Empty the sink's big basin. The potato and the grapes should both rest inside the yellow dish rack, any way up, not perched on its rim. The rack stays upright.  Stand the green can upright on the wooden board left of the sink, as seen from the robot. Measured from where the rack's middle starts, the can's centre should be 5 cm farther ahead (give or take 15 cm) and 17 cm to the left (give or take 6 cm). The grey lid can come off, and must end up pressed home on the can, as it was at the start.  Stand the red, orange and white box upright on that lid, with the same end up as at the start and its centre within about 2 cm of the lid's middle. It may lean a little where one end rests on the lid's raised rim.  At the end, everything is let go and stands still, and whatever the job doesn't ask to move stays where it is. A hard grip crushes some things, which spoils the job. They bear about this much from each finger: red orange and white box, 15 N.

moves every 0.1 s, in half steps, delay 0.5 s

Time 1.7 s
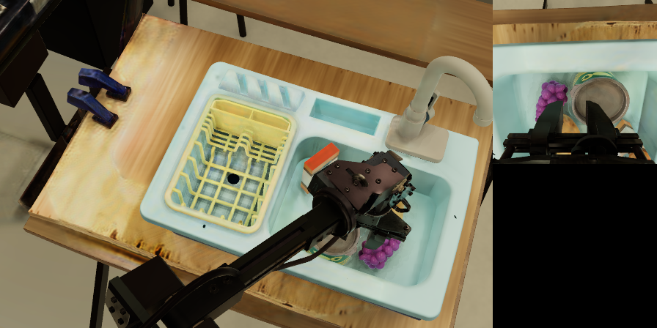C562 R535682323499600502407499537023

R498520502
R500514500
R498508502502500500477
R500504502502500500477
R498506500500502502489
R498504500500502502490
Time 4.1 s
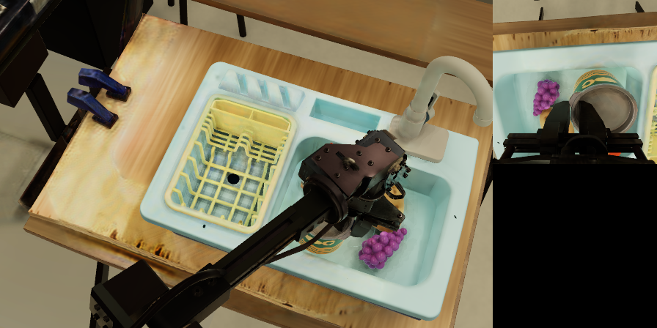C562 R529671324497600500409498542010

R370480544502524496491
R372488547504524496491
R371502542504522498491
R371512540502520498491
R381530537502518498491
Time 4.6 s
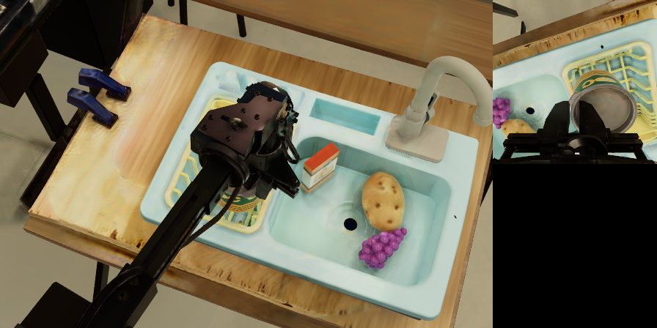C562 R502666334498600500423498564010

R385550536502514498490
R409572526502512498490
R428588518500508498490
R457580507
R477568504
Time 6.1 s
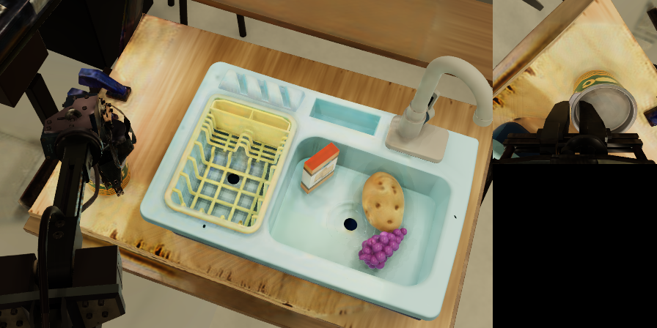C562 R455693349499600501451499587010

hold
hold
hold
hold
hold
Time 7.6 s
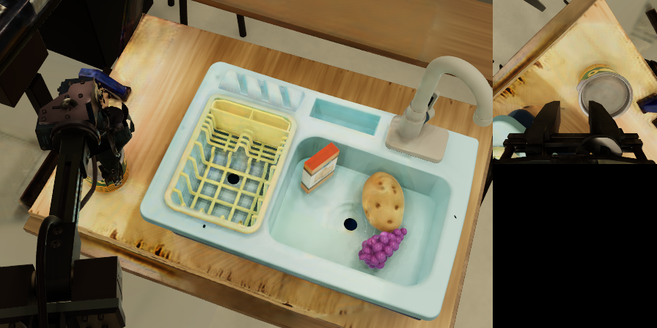C562 R457684348499600501450499586029

R643492497500498500500
R643490497500498502500
R640492493498500502500
R638496493500500502500
R612508492
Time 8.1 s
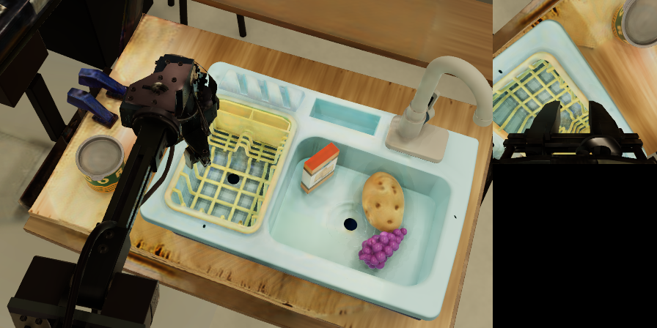C562 R486676350499600503443497582029

R585518493500502502500
R547530493
R519536496
R504524496
R500508498
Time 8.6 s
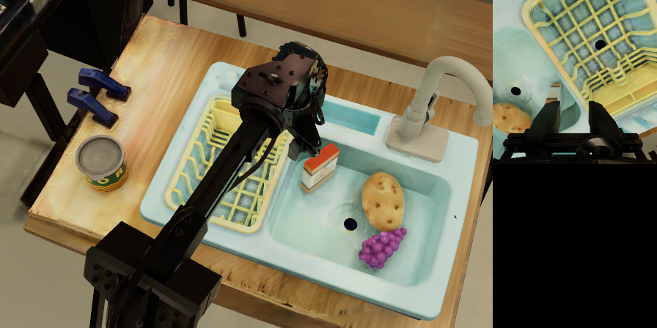C562 R517673350501600503438498579029

hold
hold
R502502496
hold
hold
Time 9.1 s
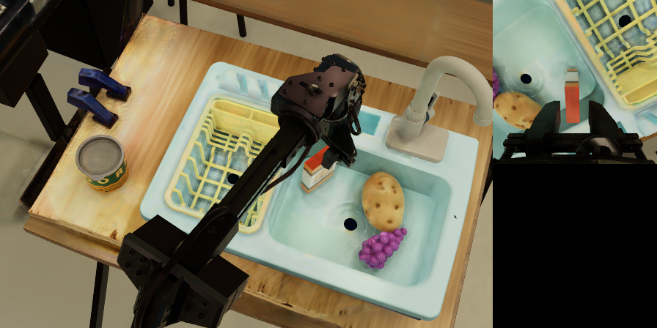C562 R525678350500600503439498579029

hold
hold
hold
hold
hold
R500508500
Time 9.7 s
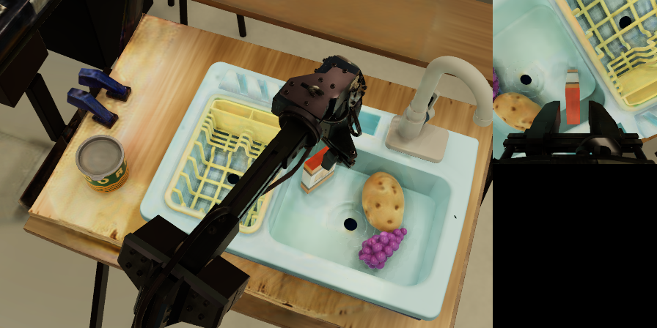C562 R525678350500600503439498579029

R500516498
R500524498
R498528498498500502500
R500520498
R500514498
R500506500500500500479
R500502500500500500479
R498502500500500500488
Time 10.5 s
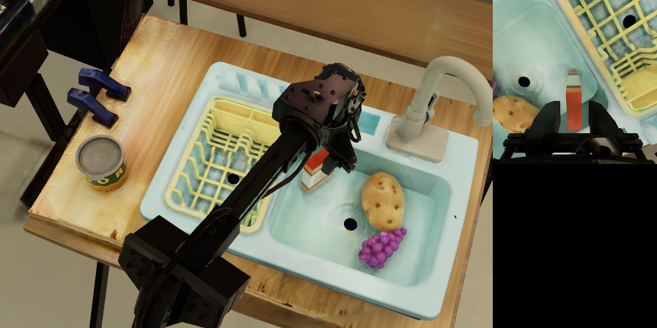C562 R525681349500600503438497579029

hold
hold
hold
hold
hold
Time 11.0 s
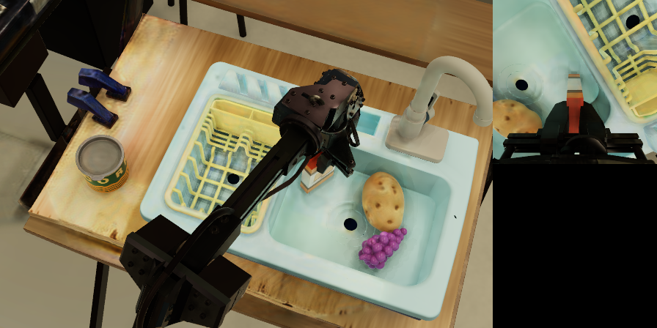C562 R525684349499600503438497579010

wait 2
R502476500
R502454502502500498500
R502424500500502498500
R504398500
R483398504503502494500
R459410508503502494500
R418440511502502496500
R388460516502502496500
R364478515502502496500
R359492517502502496500
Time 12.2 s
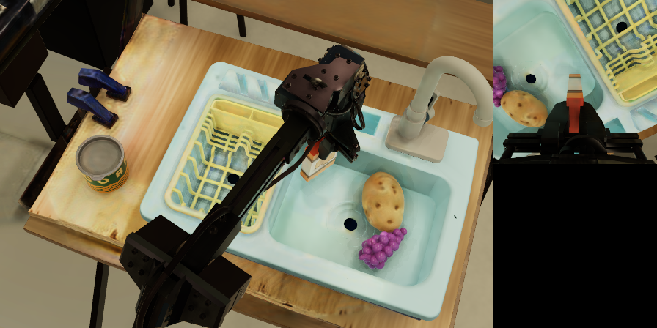C562 R525673349498600501438498579009

R358496513502502498500
R360496515504502496500
R360498513504502496500
R358498513502500498500
R360506513500498498500
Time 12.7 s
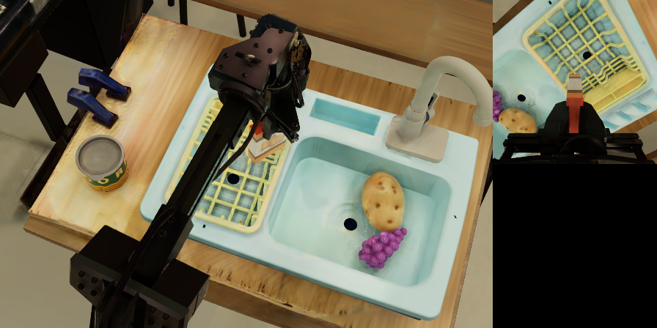C562 R508662350498600501444498583009

R360518513500498498500
R386532510
R413542505
R452542501
R478534500
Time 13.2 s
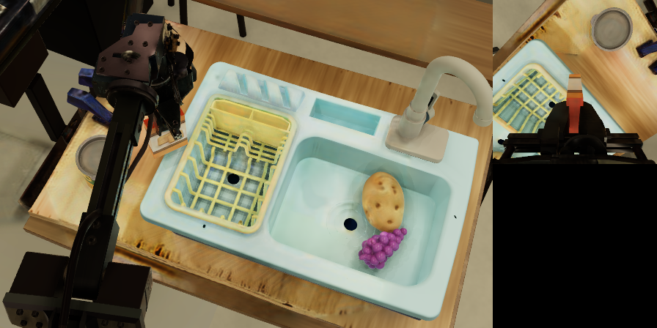C562 R473664353498600501452498588009

R494516499
R496504500
R496498502
R496498502
R496498502
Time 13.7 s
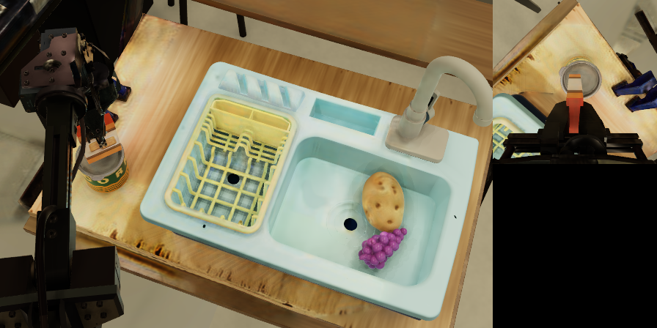C562 R454671354498600502452497587009

R496496502
R496498502
hold
hold
hold
R496508500
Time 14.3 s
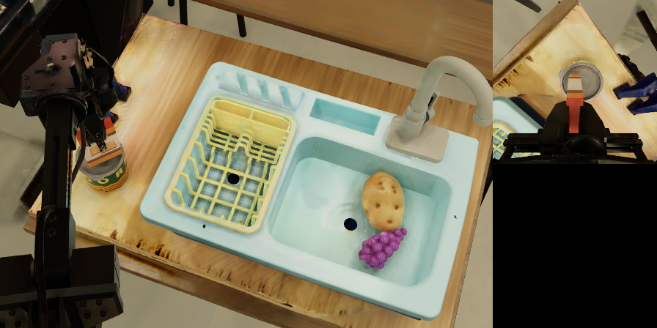C562 R453674354498600501452498587009

R494516499
R496520500
R500520498
R500516498498502500500
R502512496
R502508498498500500521
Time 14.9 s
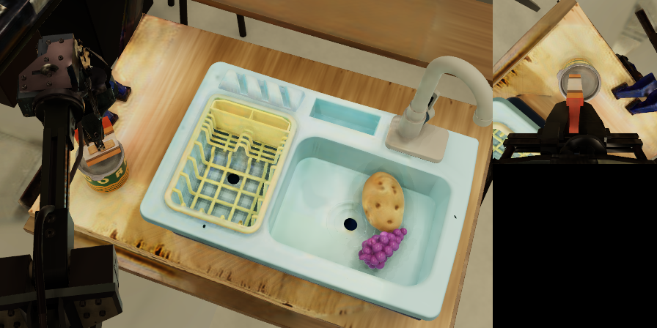C562 R452674355499600503452497587009

R502506498498500500521
R502504498498500500513
R502504498
R502504498
hold
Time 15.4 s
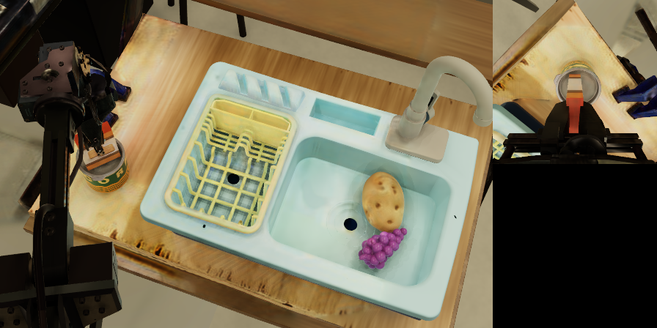C562 R452677355499600503452497588009

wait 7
R500478500502500500500
R498456502504500500500
R510446501506498501522
R522448498504496502522
R560468484504492502512
R591490476506486505500
R624502467506482505500
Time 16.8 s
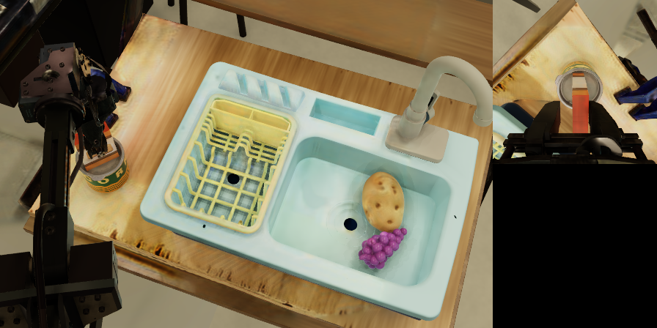C562 R452678354499600502452498588029

R637508464506476505500
R641508461506474505500
R641508461505470507500
R643510461505468507500
R643512461505468507500
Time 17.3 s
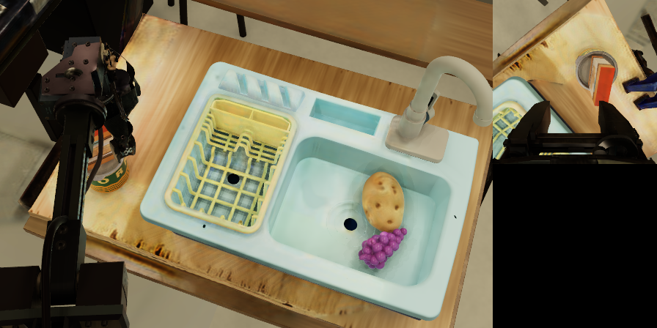C562 R463672351498600502441497581050

R643514461505468507500
R643518459505466507500
R643516459505468507500
R642516455503472506500
R640518455503476506500
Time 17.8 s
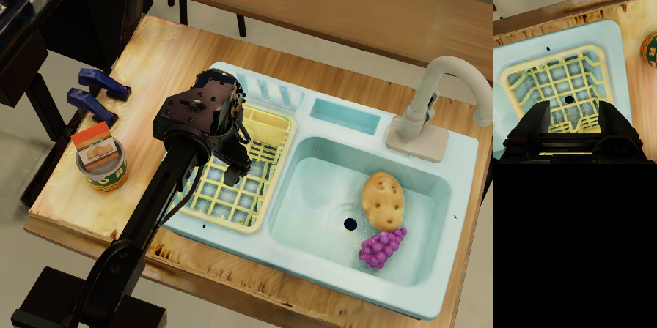C562 R491674343493600503418492557050

R636520454503480506500
R613526462502488504500
R590534467500496502500
R544538481
R513538491500500502500
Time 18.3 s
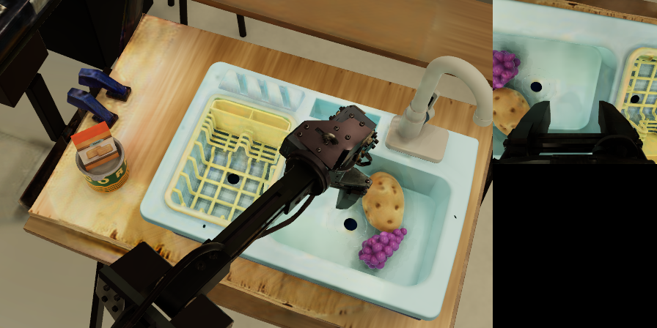C562 R523678335488599504403488522050

R500520498
R500506500
hold
hold
hold
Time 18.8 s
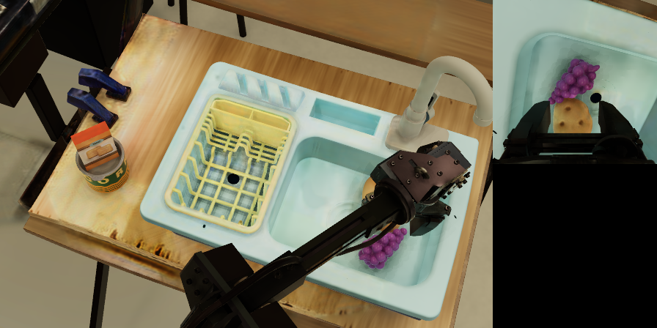C562 R546685328486599503402485510050

R500510500
R498524498
R494534497
R490540501
R493528513
R497516526
R497508526
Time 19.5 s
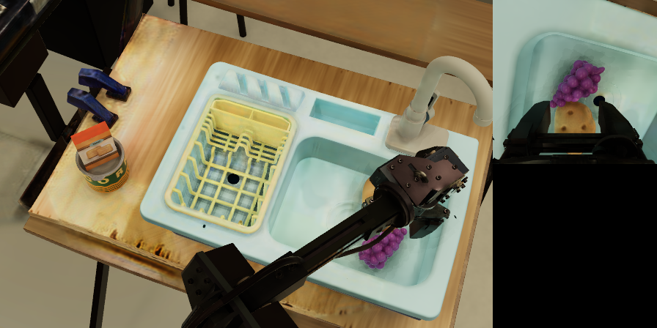C562 R546688328486599503401486509050

R495502526
R496496520502500500460
R495498512502502502460
R497496506502502502460
R497496508500500500460
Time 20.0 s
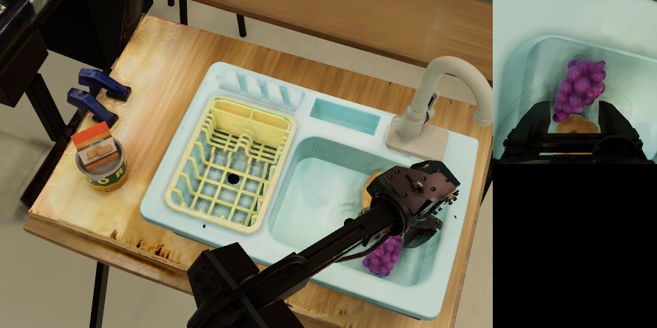C562 R546696328485599502402485510050

R495496506500500500460
R497496506500500500460
R497496506
R498498504
R498498504
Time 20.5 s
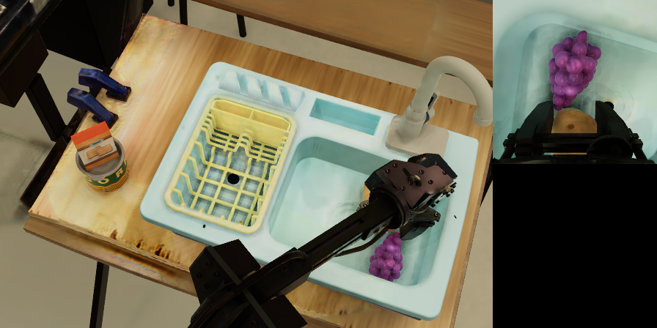C562 R546696330486599503401486509043

hold
hold
hold
R500480500
R502464500502500498490
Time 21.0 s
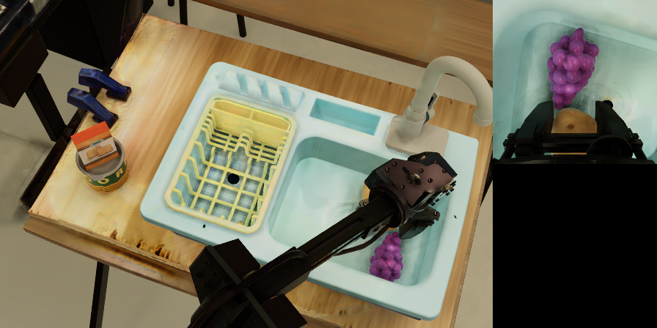C562 R546696331486599503401485509043

R483446504500486496490
R463434508500472496490
R437430523503444492490
R418438535505424488490
R408450536505416488490
R408458536505412488490
R410466535505412488490
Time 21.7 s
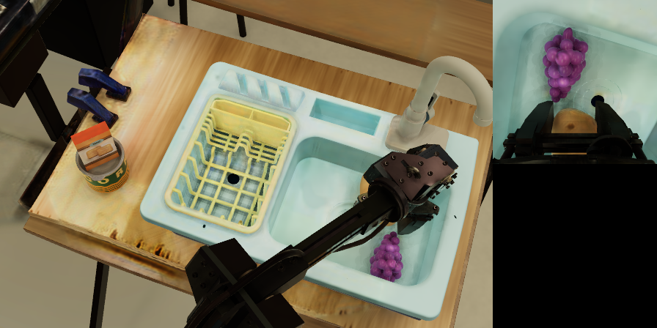C562 R544690331484599502401484506043

R408474536505414488490
R412500533505424490490
R418522531505434492490
R442556520500454496490
R461578510498468496490
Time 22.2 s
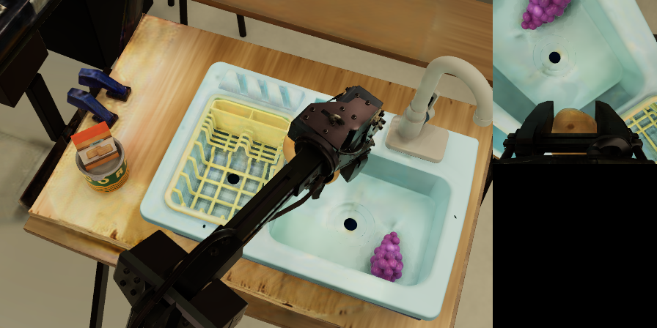C562 R524677339492600499419493442043

R482572500496484498490
R494554495496496500490
R501538494
R503528494
R502516496498498500514
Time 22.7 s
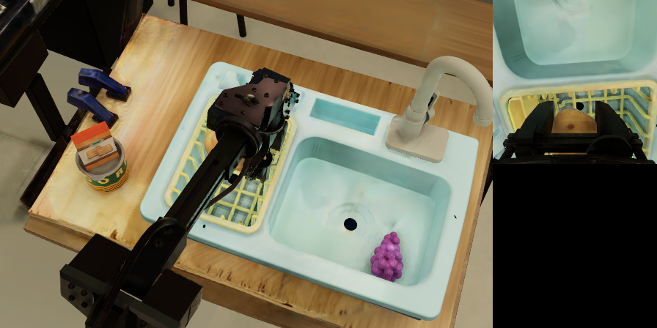C562 R505681347499600502460501408043

R503510494498498500509
R503508494498498500508
R502508496
R502508496
R502506496
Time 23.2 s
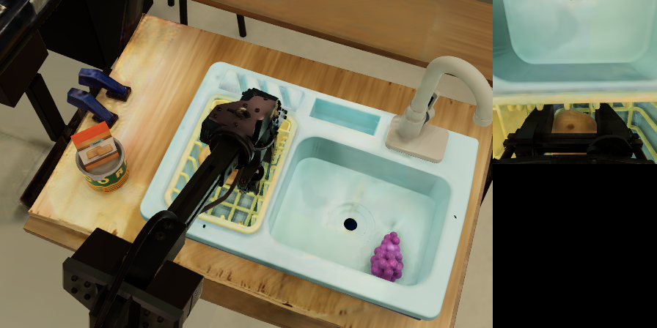C562 R504690347499600501463500407043

R502506496
R500504496
R502502498
hold
hold
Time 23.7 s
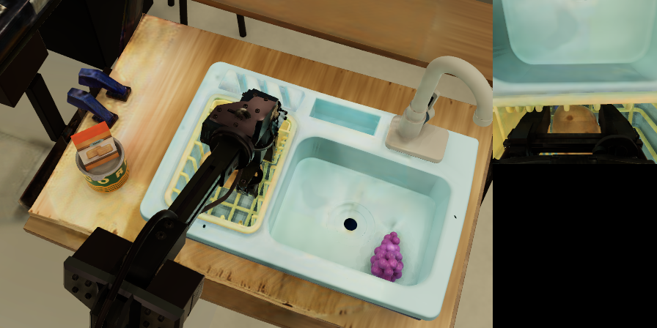C562 R504690347499600501463500407050

hold
R502480500502500498500
R502458502
R512434497502506496500
R521418492502512496500
R545426477507538495500
R562442462507562493500
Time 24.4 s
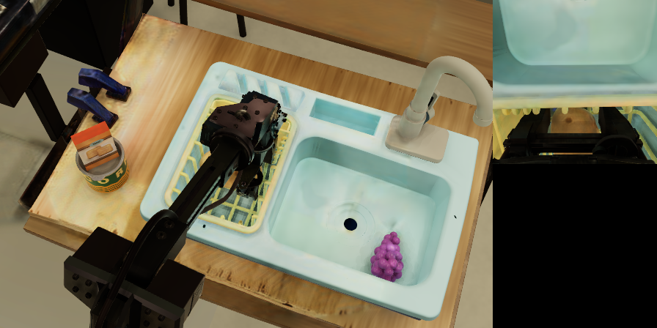C562 R504691347499600500464500407050

R578468448505580492500
R580488446505588490500
R576502448503590490500
R574508450503590492500
R572508451505590492500
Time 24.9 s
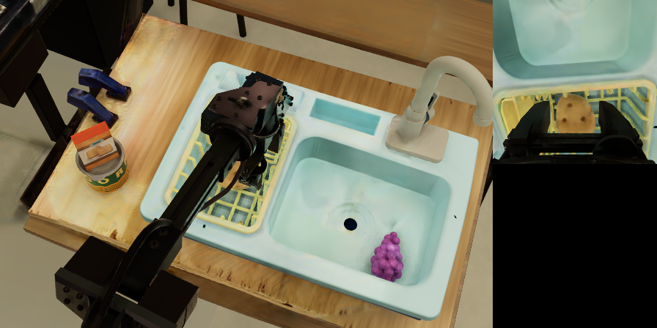C562 R507680344500600500453500412050

R575504454505590490500
R578504448505590490500
R581512442503590492500
R580516444503572492500
R576524448503556494500
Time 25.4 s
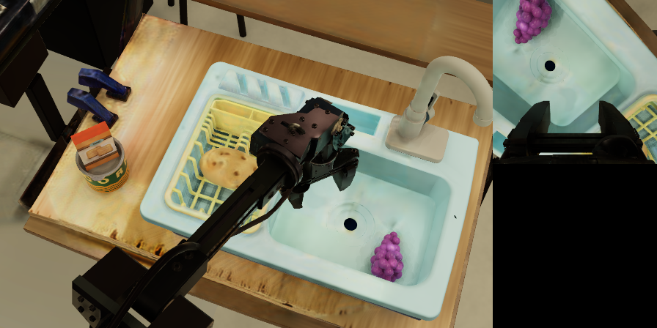C562 R522677335506600500408506461050

R548532463502532498500
R523534476500512500500
R507520489
R503508492
R503502494
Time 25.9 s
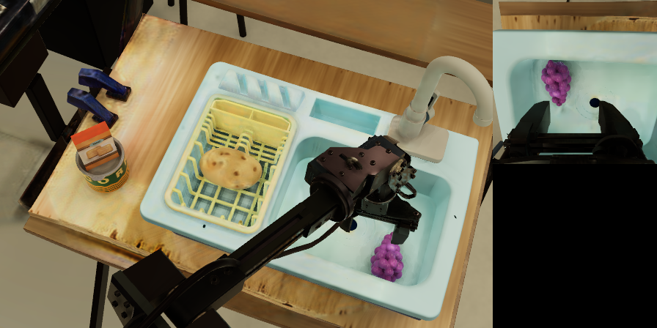C562 R540681323511599495407512536050

R503500494
R503500494
R503500494
R502500496
hold
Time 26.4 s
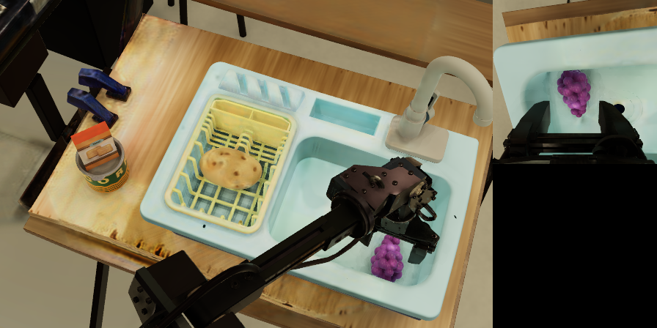C562 R545685321512599496411513544050

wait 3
R500506502500506500500
R500512502500510500500
R500512504
R498514504498506502500
R498516504498508500500
R499514506500508500500
R500514504
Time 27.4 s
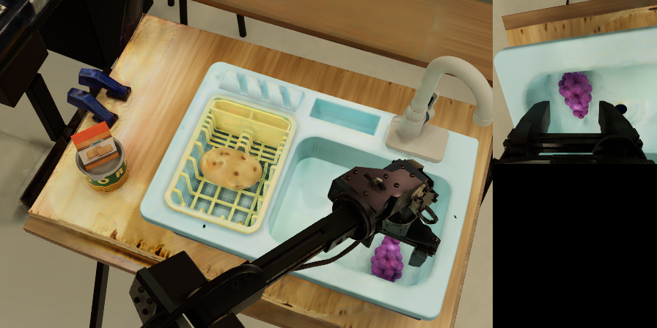C562 R546686320512599495413513547050

R500516500
R500514500
R500516500
R500518500
R500516500
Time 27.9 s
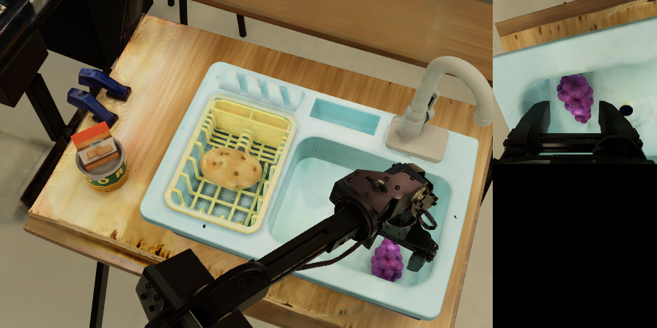C562 R546688320512599494417513554050

R500516498
R500516498
R500512498
R500508500500502500460
R500504500500502500460
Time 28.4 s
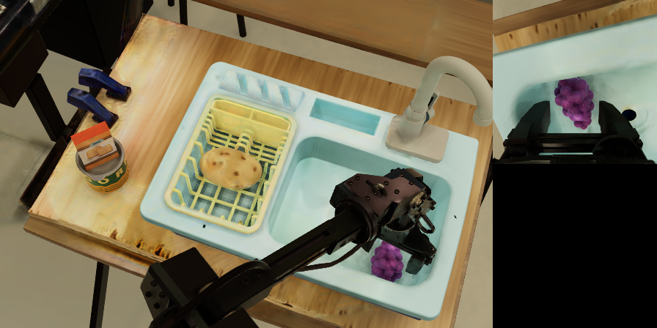C562 R547691320512599494417513554050

R500502500500500500461
R500502500500500502461
R500502500500500502461
hold
hold
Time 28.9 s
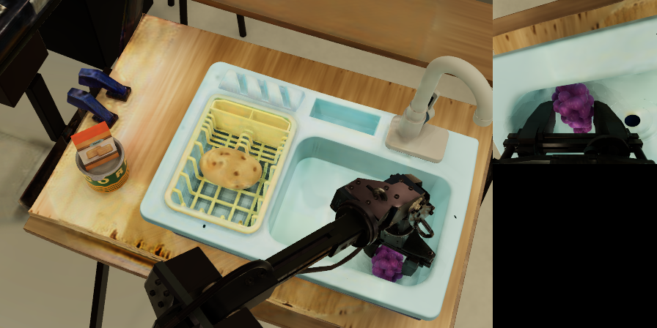C562 R547694320512599494417513554039

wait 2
R502480502500498498490
R504456504
R474440513502482502490
R451428525504468504490
R426430534504442504490
R407436544501418506490
R398450547501410508490
R403458546501408508490
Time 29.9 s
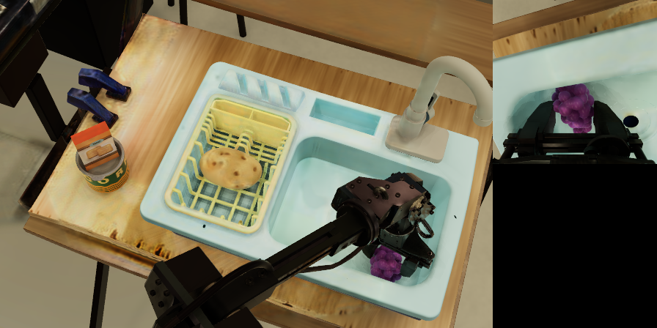C562 R546693319510599493416512553039

R407464540501410510490
R410464537501410510490
R408468536501410510490
R403472538501410510490
R397486543501412508490
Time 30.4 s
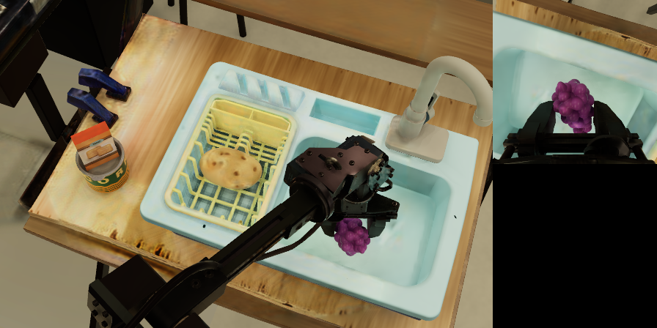C562 R530680325508600497400507498039

R391500545501414508490
R406530536499436508490
R427554526499456506490
R456556513500478504490
R473546507500494502490
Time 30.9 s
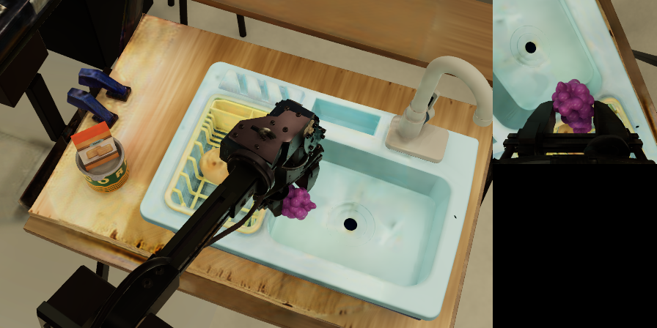C562 R513674332502600498425500434039

R484530502
R488516501
R492506503500496502514
R492502503502496502505
R489498505
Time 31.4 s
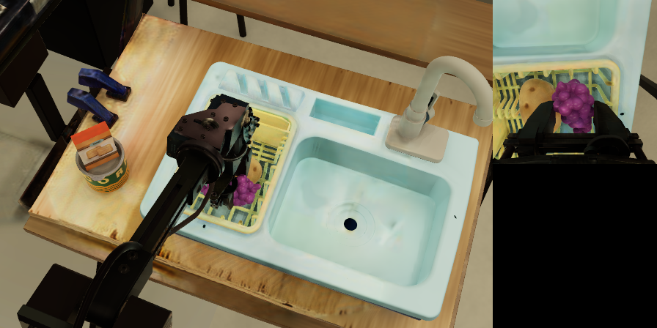C562 R495683338498600497462496407039

R492498503
R492498503
R492498503
R494498501
R494498501
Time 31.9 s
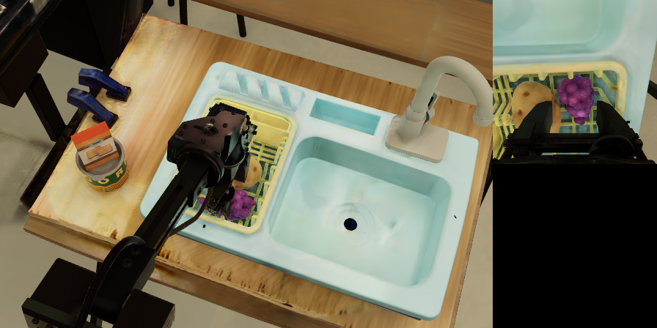C562 R495686338498600496463495407046

hold
hold
hold
R500480502
R502460502502500498500
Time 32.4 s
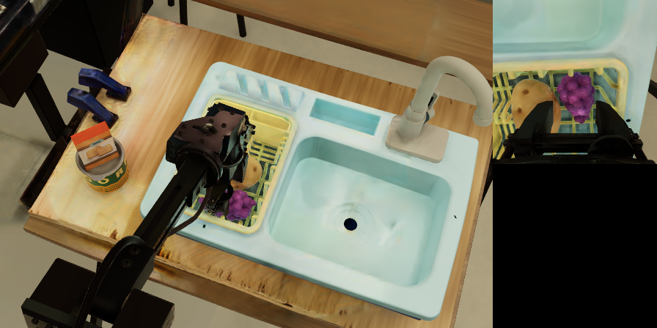C562 R494686338497600496463496407044

R504434504502500496507
R506412503502500496507
R506426503503498494505
R506446501
R504472498
R504486500
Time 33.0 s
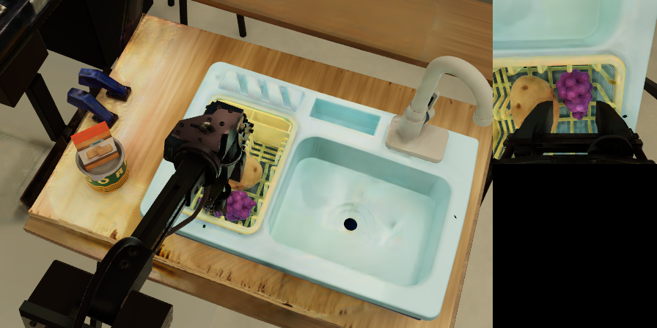C562 R493684338496600495463494407045

R504492498
R504494500
R504494498
R504492498
R502494500
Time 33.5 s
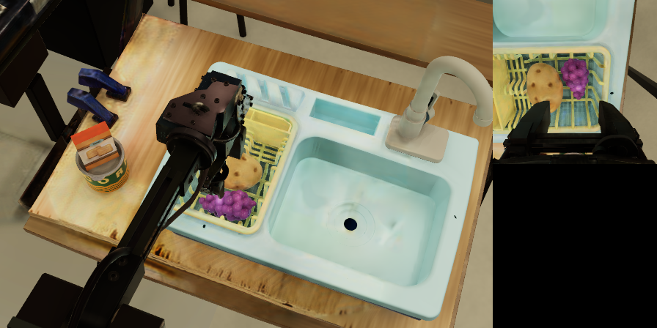C562 R493672339497600497464496407050

R502496500
hold
hold
hold
hold
hold
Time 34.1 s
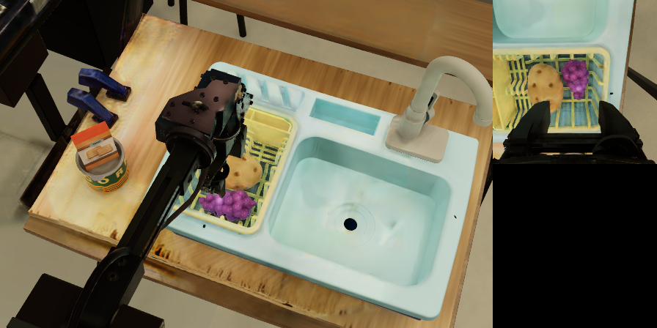C562 R494671338498600497464496407050

hold
hold
hold
hold
hold
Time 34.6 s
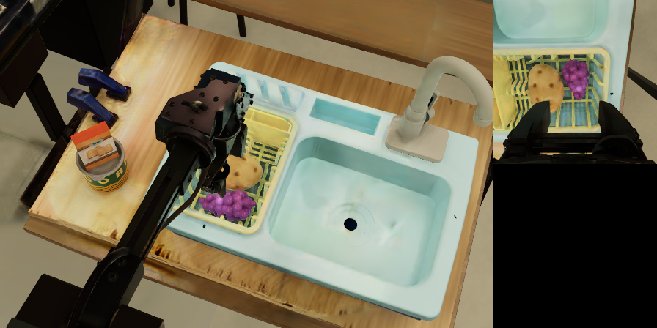C562 R494671338498600497464496407050

hold
hold
hold
